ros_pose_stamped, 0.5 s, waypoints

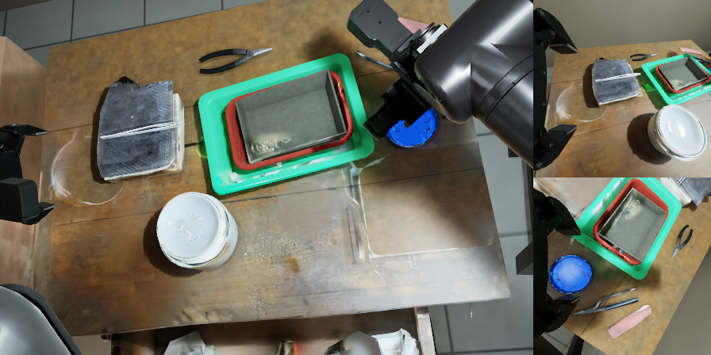R 476 -252 61, 22 28 -93, 64 -77 -8, 96. L 436 272 138, 44 -32 -84, -84 19 -51, 107. Camera 119 -219 848, 33 20 -92, -7 -97 -23
right_pose: {position: {x: 0.4764, y: -0.2524, z: 0.0614}, orientation: {x: -0.927, y: -0.327, z: -0.154, w: 0.098}}
right_gripper: {position: 0.0957}
left_pose: {position: {x: 0.4355, y: 0.2720, z: 0.1377}, orientation: {x: -0.578, y: 0.766, z: -0.270, w: 0.085}}
left_gripper: {position: 0.1074}

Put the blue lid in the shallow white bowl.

right_pose: {position: {x: 0.4662, y: -0.2819, z: 0.0519}, orientation: {x: -0.891, y: -0.434, z: -0.120, w: 0.058}}
left_pose: {position: {x: 0.4354, y: 0.2720, z: 0.1374}, orientation: {x: -0.578, y: 0.766, z: -0.270, w: 0.085}}
